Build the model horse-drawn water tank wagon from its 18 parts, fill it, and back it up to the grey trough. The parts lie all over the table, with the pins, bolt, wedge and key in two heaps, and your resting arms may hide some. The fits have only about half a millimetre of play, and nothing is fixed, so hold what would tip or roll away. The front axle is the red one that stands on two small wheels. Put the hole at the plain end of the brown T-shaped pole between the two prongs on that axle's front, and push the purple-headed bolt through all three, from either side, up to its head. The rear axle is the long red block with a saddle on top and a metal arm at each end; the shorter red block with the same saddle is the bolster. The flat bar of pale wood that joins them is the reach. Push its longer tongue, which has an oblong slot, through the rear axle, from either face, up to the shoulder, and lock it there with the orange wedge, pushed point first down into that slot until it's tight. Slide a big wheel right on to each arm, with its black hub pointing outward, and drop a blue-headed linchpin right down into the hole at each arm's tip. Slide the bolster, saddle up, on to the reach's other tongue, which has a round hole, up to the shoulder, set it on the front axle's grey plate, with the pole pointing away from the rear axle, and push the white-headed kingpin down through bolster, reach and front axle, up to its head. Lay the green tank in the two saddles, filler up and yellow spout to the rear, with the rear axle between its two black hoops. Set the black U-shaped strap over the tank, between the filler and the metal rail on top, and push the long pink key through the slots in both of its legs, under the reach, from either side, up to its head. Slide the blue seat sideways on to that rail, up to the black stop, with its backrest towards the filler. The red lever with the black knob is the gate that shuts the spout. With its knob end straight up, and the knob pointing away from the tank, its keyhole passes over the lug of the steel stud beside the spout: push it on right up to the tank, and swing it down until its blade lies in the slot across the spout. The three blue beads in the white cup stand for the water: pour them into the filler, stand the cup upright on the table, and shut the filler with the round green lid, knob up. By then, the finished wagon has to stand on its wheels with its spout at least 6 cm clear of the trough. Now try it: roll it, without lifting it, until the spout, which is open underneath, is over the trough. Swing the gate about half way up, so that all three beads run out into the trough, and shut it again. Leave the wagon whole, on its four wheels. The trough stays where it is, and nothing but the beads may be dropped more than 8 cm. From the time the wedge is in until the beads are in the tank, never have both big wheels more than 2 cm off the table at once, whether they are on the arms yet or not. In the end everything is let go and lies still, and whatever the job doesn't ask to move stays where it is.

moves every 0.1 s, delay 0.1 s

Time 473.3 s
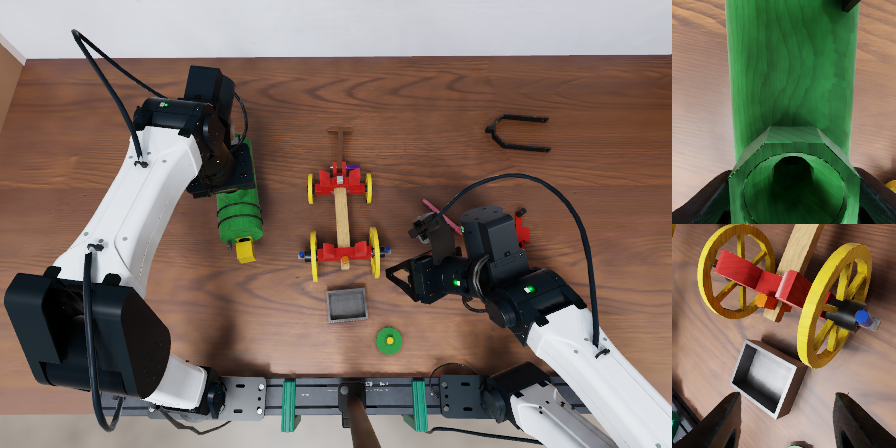C571 R524666289433569526573555541040 L449657324493599516598504521052

L532462493509500500490
L525463498510500499490
L525460502512499498490
L528458502512499498490
L534456500512500498490
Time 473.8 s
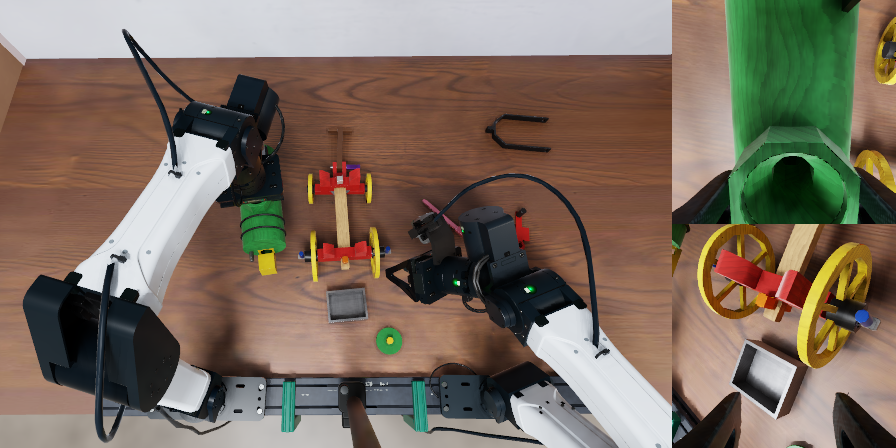C571 R524666289433569526573555541040 L462656319492599513598506517052

L527459503512500497490
L526461502511499497490
L529462500511499498490
L535462499510500498490
L527466503510500497490
